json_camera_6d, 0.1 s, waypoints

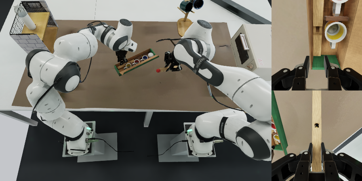R 186 -132 989, -30 43 85, 53 82 -22, 18. L -111 -202 1186, -17 48 86, 50 80 -35, 32. Camera 1079, 0 -40 -92
{"right": {"position": [0.186, -0.132, 0.989], "rotation": [0.795, -0.379, 0.474, 0.525, 0.821, -0.224], "gripper": 0.018}, "left": {"position": [-0.111, -0.202, 1.186], "rotation": [0.850, -0.367, 0.377, 0.497, 0.795, -0.347], "gripper": 0.032}}

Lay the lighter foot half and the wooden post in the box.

{"right": {"position": [0.153, -0.120, 1.001], "rotation": [0.844, -0.416, 0.339, 0.495, 0.847, -0.193], "gripper": 0.000}, "left": {"position": [-0.137, -0.205, 1.158], "rotation": [0.853, -0.369, 0.370, 0.496, 0.795, -0.350], "gripper": 0.046}}
